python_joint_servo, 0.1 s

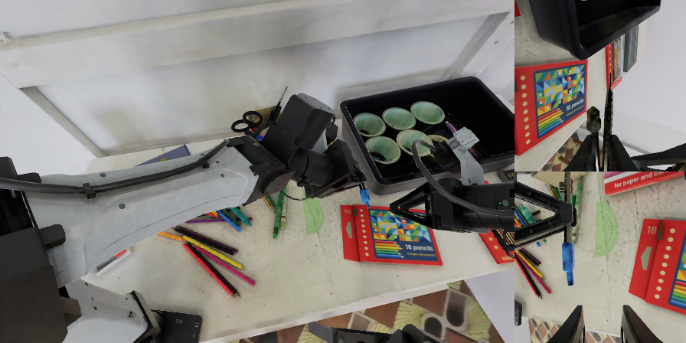R joints -22 73 64 -79 -37 -26, 224 -214 193, 25 55 -80, 16 -84 -52, 26. L joints -43 98 65 -5 31 -68, 285 -150 176, 15 -84 -52, 8 -51 86, 12. Camera 58 -1 567, 51 9 -86, 10 -99 -4
right.servo_j([-0.391, 1.272, 1.117, -1.383, -0.647, -0.459])
right.gripper.move(0.026)
left.servo_j([-0.747, 1.708, 1.139, -0.080, 0.544, -1.183])
left.gripper.move(0.012)

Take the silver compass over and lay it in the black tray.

right.servo_j([-0.391, 1.273, 1.117, -1.383, -0.647, -0.460])
left.servo_j([-0.772, 1.761, 1.142, -0.044, 0.521, -1.215])
left.gripper.move(0.000)
